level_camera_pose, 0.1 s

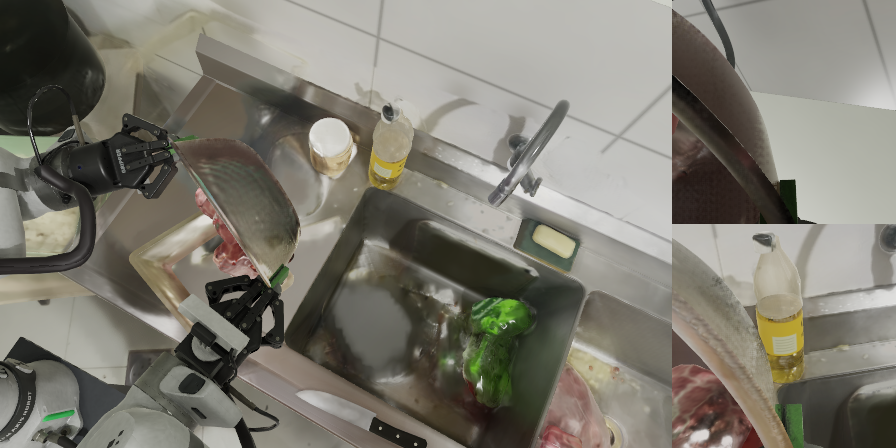R -80 635 170, 55 23 80, 82 5 -58, 4. L -213 595 354, 97 -15 21, -25 -39 89, 4. Camera 1176, 0 93 36, 100 0 0
R480659292555523580582505442004 L447649339597485521475461589004

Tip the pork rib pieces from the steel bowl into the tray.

R475661290558511581581500442000 L441649336594470517471459587000
